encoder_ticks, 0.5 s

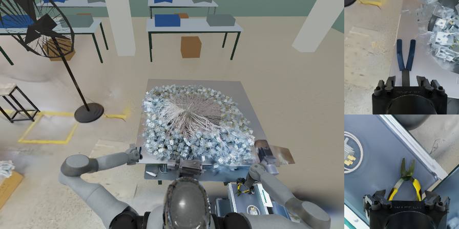R joints -157 -5 91 97 -22 27 -57, 325 -503 4, 0 1 -100, 73 68 0, 90. L joints 133 34 -64 -105 -141 10 -39, 528 317 70, 45 6 -89, 14 -99 0, 51. Camera -129 46 1280, 69 0 -72, 2 -100 2
263,1991,3083,3155,1803,2352,1403,90,3567,2433,1324,848,449,2165,1605,51

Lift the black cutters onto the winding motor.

267,1992,3086,3155,1807,2355,1394,90,3583,2438,1325,856,454,2154,1614,50
